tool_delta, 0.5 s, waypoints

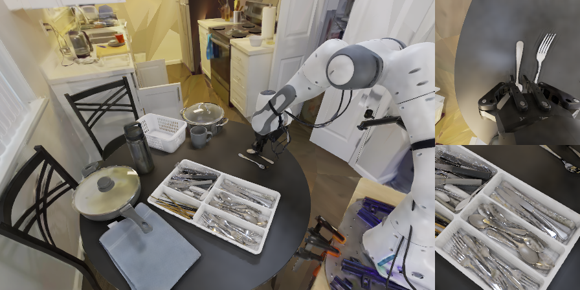R 205 762 859, -1 100 1, -65 0 -76, 29. Camera 793, -2 64 77, 100 2 0

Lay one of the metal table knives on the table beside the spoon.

R548609403499502493508
